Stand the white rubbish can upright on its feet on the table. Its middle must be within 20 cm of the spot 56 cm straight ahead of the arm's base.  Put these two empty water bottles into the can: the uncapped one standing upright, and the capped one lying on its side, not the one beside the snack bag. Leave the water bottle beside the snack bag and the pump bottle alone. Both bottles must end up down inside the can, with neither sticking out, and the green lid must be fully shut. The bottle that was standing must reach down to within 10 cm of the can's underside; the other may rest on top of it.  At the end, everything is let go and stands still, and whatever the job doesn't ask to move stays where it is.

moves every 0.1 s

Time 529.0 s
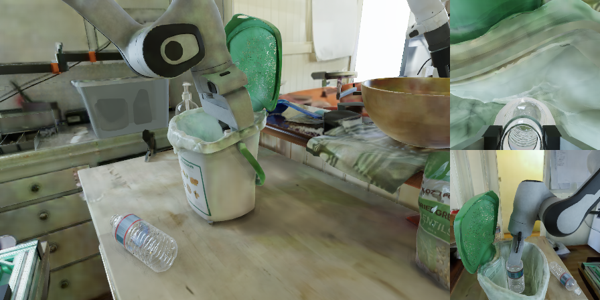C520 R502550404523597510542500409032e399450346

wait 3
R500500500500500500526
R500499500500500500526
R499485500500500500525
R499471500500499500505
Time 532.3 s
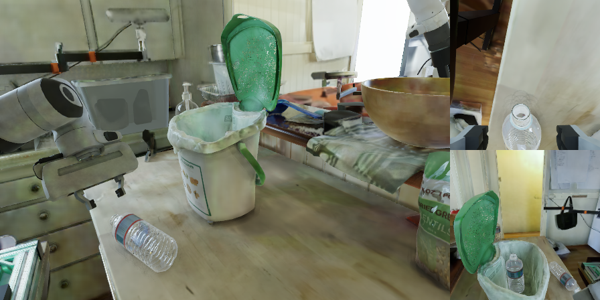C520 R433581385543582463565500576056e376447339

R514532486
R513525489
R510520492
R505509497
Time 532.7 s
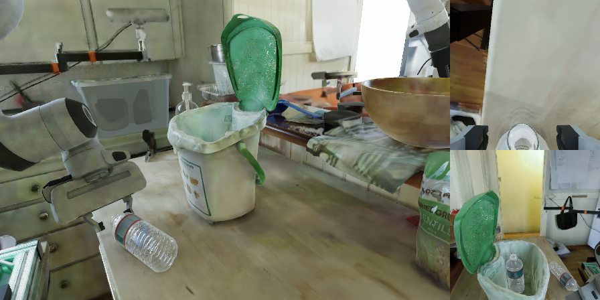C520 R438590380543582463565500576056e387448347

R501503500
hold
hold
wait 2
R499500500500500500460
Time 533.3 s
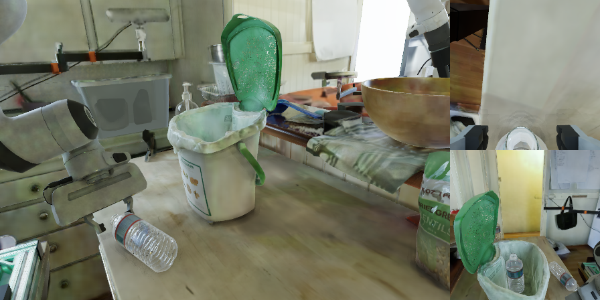C520 R438591380543582463565500576056e388448348

R500500500500500500460
R500500500500500500460
R500500500500500500475
R500500500500500500475
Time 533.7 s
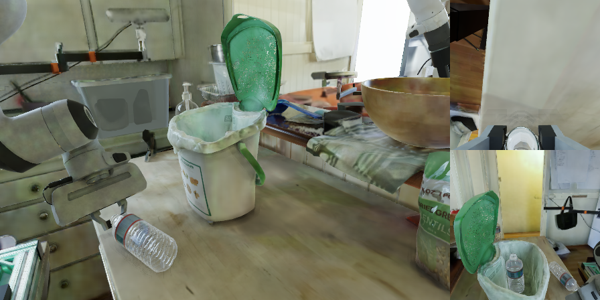C520 R438591381543582463565500576026e387448347

R500500500500500500475
R500488500
R500476500
R502457504503502498490
R503448508505503497490
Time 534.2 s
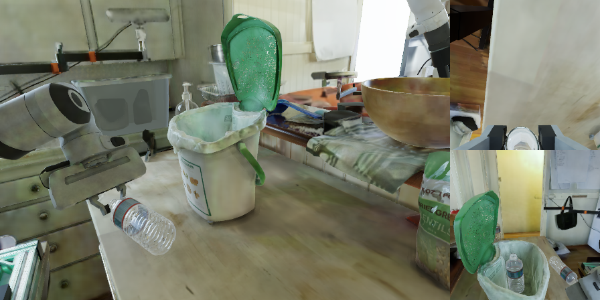C520 R439578382544582465567496574025e375447337

R509443518509506496490
R512444523513509494490
R516446528515510494490
R516445528516511494490
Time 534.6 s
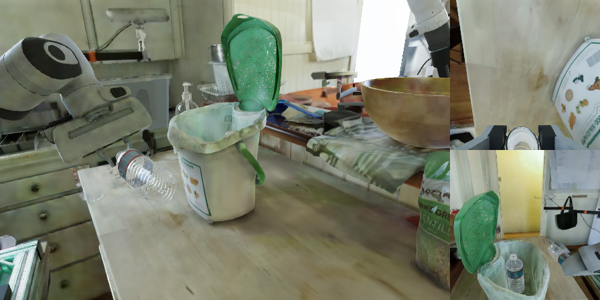C520 R443557391548584474573478564025e361450323

R516445529516511495490
R516445529516511495490
R517446528517511496490
R518445528517511496490
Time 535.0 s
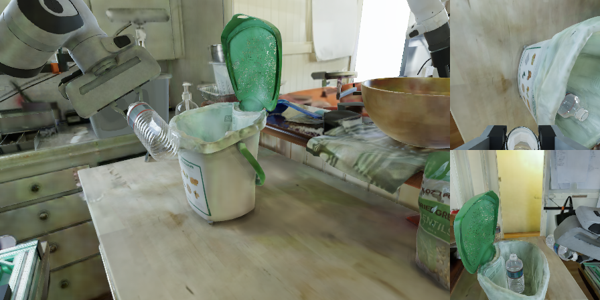C520 R451531405551585490581456539025e357452319

R520446527518512497490
R523447527519513498490
R529451525521514499490
R533454523523515499490
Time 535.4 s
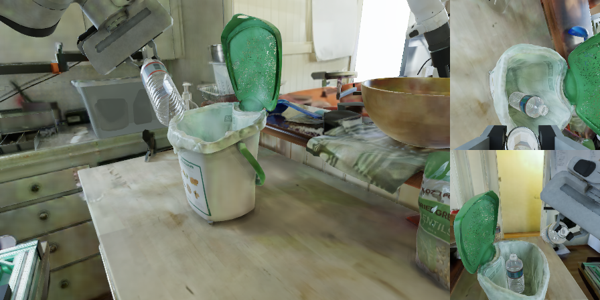C520 R460508416554584506584446507025e359451321

R537464520526516500490
R538471518528517501490
R538487515530517503490
R535496514530516505490
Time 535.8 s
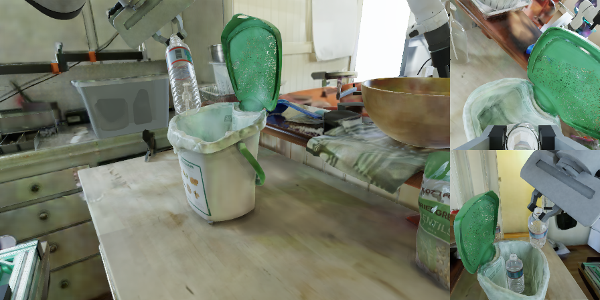C520 R475498423555579527582456463025e366449326

R530510511530515507490
R528516510530516508490
R524531510528514509490
R522540511526511509490
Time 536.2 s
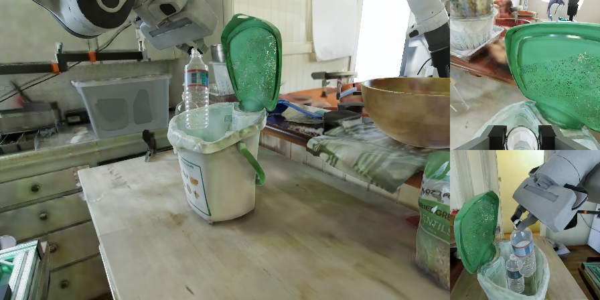C520 R485507428553570547573490432025e376447331

R518549509514506508490
R514552507502502506490
R509550507496501506490
R509549507496500504490
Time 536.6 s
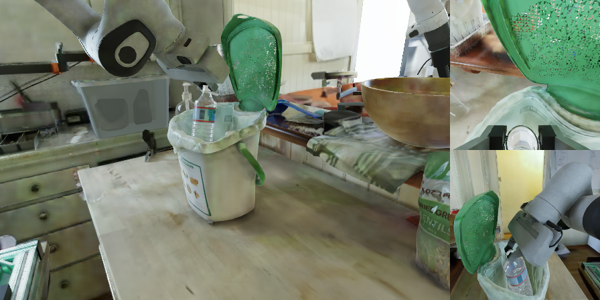C520 R490526430549573548570500429025e388447339

R508549506497500503490
R508547506497500502490
R506535505497500502490
R506525503
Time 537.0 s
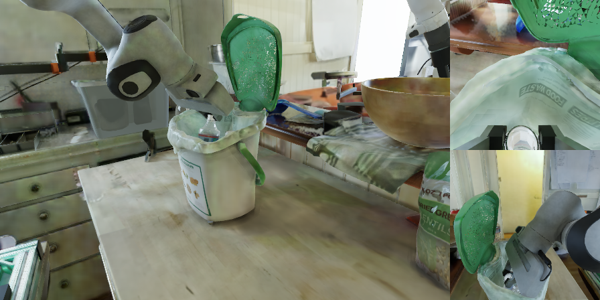C520 R491545433545577544570500429025e396450353

R505510500
R503504499
R502499500
hold
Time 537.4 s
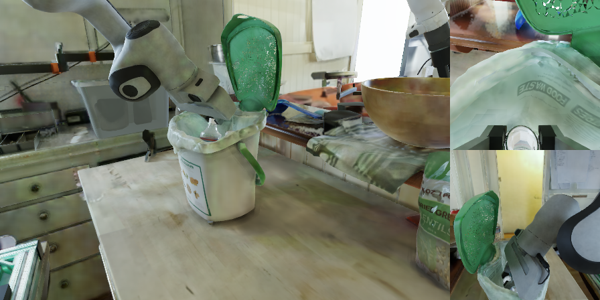C520 R492548433545577545571500429025e397451356

hold
R501500498
R501500499
hold
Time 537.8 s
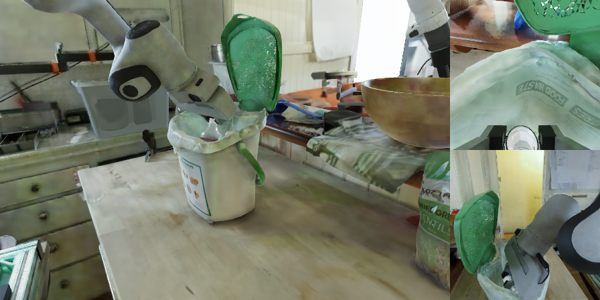C520 R492548433545577544570500429025e397451356

hold
hold
R500500500500500501540
R499499499500500501540
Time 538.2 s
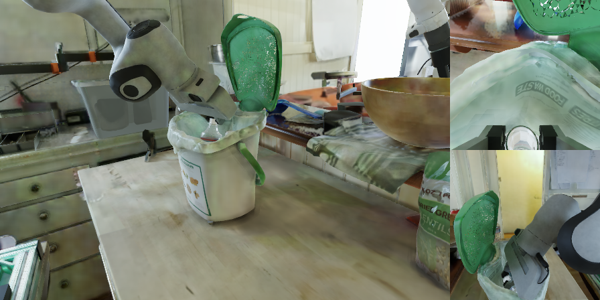C520 R492548433545578544570500429038e397451355

R493488497499499500540
R488479495499499500529
R487482495500500501510
R491475494497497500506
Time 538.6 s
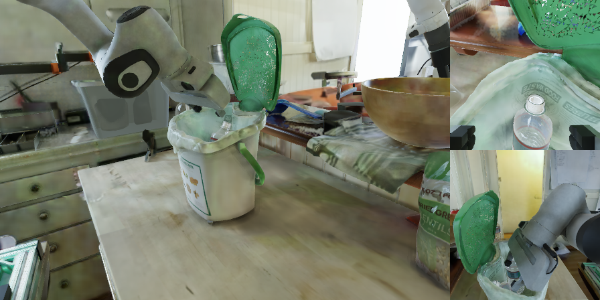C520 R489541431544578545572499430077e393449346

R497477496495495499500
R493459493491493499500
R492444490487488499500
R493433492484484499500
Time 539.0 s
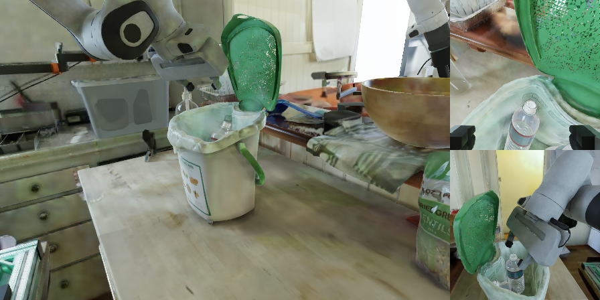C520 R486522428540583539581487443077e386447335

R497434491483481500500
R498440491482480500500
R500444489482478500500
R502444486481475501500
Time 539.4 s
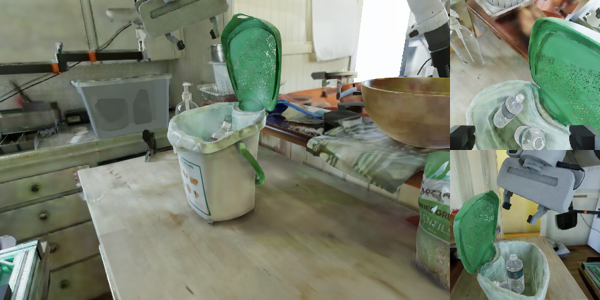C520 R485496423531591527594475477077e383447329

R513454486481473503500
R522462489480471504500
R531472494483471505500
R531475496485472506500
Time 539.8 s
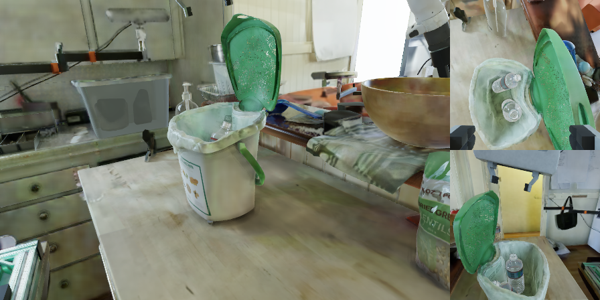C520 R494481418518598512595479525077e391448339

R536484502489480506500
R540493509493487505500
R535502514497493502500
R525503511
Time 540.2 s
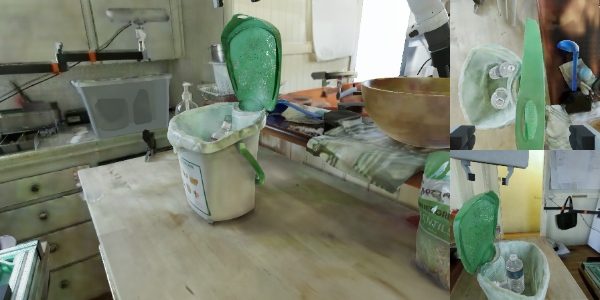C520 R509480421513599505590486541077e403452354

R508499506
R502499502
hold
hold
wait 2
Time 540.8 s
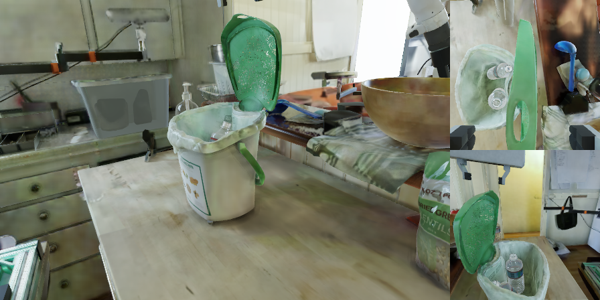C520 R510479422513599506590486541077e405453356

hold
hold
hold
hold
R501514501
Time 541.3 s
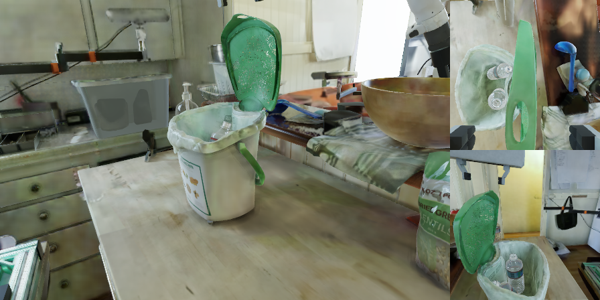C520 R510480422512599506590487542077e405453356

R503528502
R497532499501500497500
R489523495502500495500
R468509486504500489500
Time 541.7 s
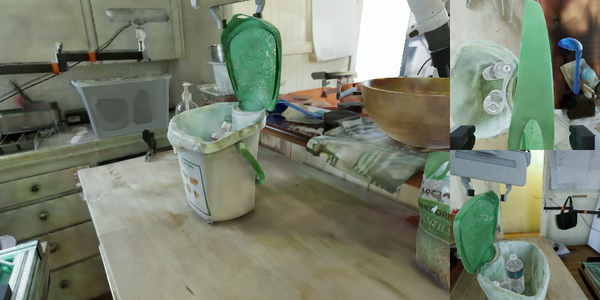C520 R508490421517598507589482541077e400451349

R457506480505500485500
R450514477503501481500
R452522477501503480500
R459531481499505478500
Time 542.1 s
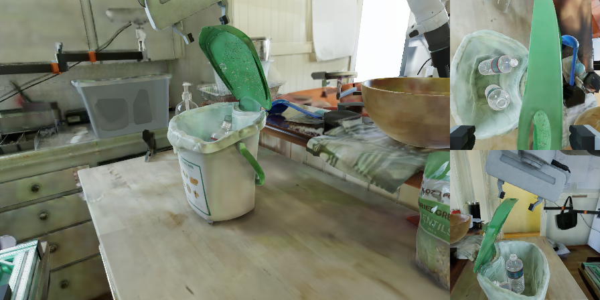C520 R490495412542590510582458538077e381447326

R460534482499505478500
R465539483500505479500
R469542485501504480500
R475547488504503480500
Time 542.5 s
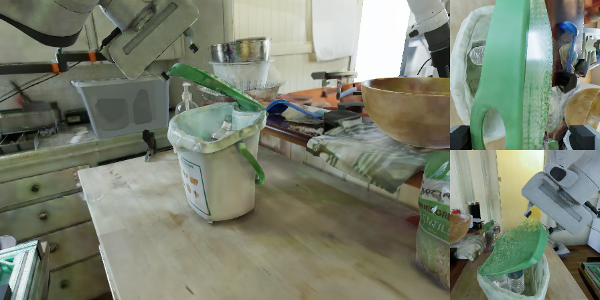C520 R476512405566574506569435532077e366450318

R479549490506502481500
R485549494507500482500
R491547497507500484500
R497543501507499485500
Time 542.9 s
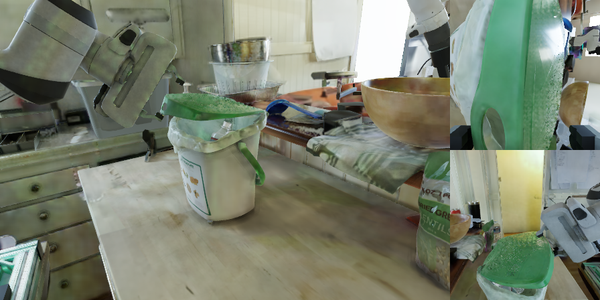C520 R471529403581557510554419525077e360450327

R498547501507499486500
R498545501506499488500e527493519
R498542501505499489500e528494517
R487521498503498494500
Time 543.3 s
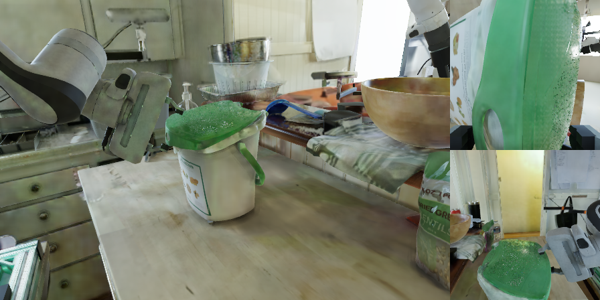C520 R471544402588545513542412520077e368448334

R478498493502499497500
R473483489
R474488488
R486496495
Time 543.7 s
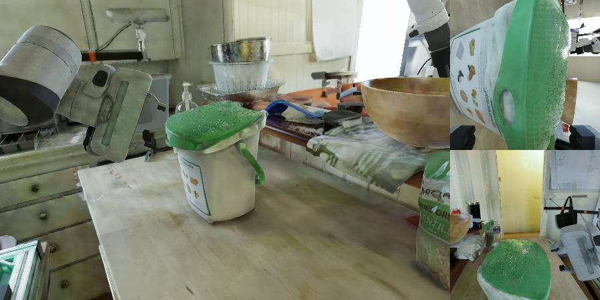C520 R462541399590542514539410518077e356451327

R495499498
R499502500
R499502500
hold
R499502500
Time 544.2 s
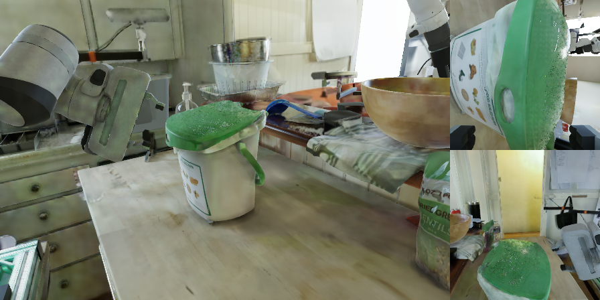C520 R462540399589542514540410518077e355451327

hold
hold
hold
hold
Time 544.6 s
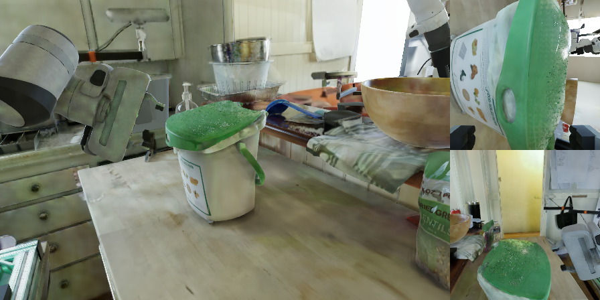C520 R462541399589543514540410518077e355451327

hold
hold
hold
hold
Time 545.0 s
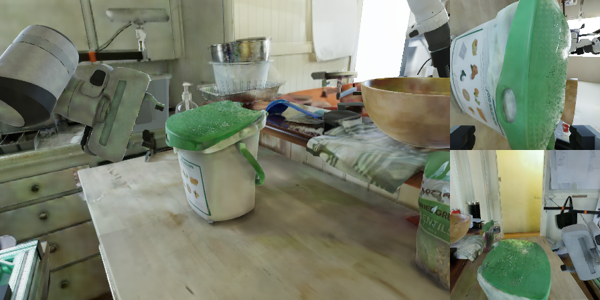C520 R462541399589543515540410518077e355451327

hold
hold
hold
hold
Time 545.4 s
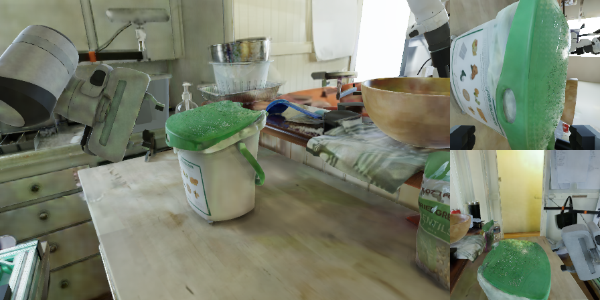C520 R462541399589543515540410518077e355451327

done
